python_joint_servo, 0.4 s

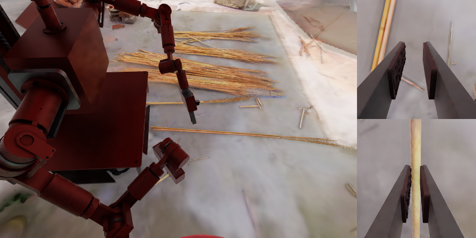R joints 135 -73 -129 -87 45 108 7, 331 -225 69, 1 11 -99, 56 -83 -9, 9. L joints -161 -90 -148 -75 -55 35 -111, 460 33 126, 24 -36 -90, 14 -91 40, 17. Camera 352 -623 951, 3 63 -78, 100 -5 0
right.servo_j([2.348, -1.283, -2.243, -1.517, 0.785, 1.885, 0.126])
right.gripper.move(0.009)
left.servo_j([-2.809, -1.567, -2.588, -1.311, -0.968, 0.606, -1.933])
left.gripper.move(0.017)

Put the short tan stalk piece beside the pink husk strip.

right.servo_j([2.474, -1.437, -2.401, -1.277, 0.905, 1.831, -0.308])
right.gripper.move(0.005)
left.servo_j([-2.807, -1.572, -2.586, -1.312, -0.958, 0.607, -1.943])
